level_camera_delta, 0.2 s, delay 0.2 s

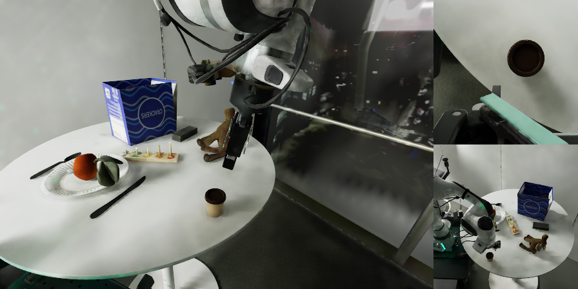R 38 210 370, -20 98 4, 19 0 98, 73. Camera 374, 2 44 90, 100 -4 0

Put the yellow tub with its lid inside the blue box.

R483565500500500500499
